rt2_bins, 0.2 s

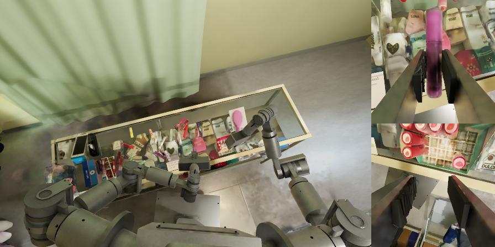R 430 -215 136, -16 19 -97, 48 -84 -25, 34. L 376 -4 75, 56 -2 -83, 11 -99 10, 15. Camera 79 51 1272, 38 1 -92, 7 -100 2

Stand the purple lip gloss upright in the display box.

0 125 129 132 134 133 133 164 126 120 133 126 120 117 227
